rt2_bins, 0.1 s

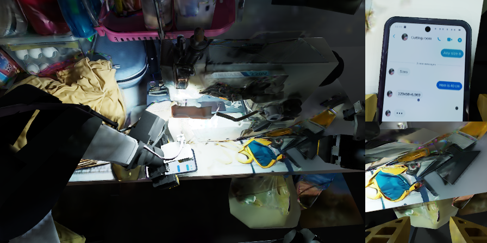R 220 -381 193, 49 -9 -87, -17 -99 0, 37. L 263 6 13, 8 -48 -87, -99 -17 1, 93. Camera 57 2 639, 49 -6 -87, -7 -100 3

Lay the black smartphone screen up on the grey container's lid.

0 128 128 128 128 128 128 154 128 128 128 128 128 128 0
